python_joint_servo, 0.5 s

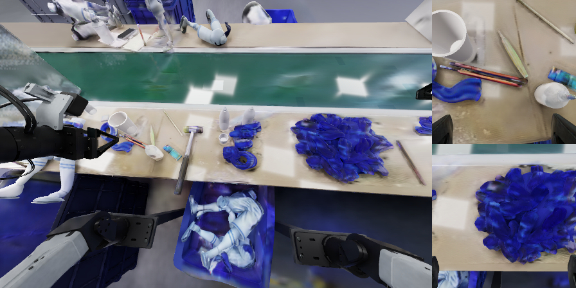R joints -13 77 98 -85 -7 -11, 272 -350 305, 46 1 -89, 1 -100 -1, 98. L joints 15 53 49 -55 12 19, 233 338 167, 54 -7 -84, -13 -99 0, 74. Camera 100 7 450, 42 6 -91, 7 -100 -3
right.servo_j([-0.221, 1.337, 1.713, -1.478, -0.114, -0.196])
right.gripper.move(0.098)
left.servo_j([0.270, 0.928, 0.859, -0.964, 0.212, 0.337])
left.gripper.move(0.074)

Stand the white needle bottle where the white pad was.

left.servo_j([-0.279, 0.700, 0.728, -0.958, -0.071, -0.101])
left.gripper.move(0.076)
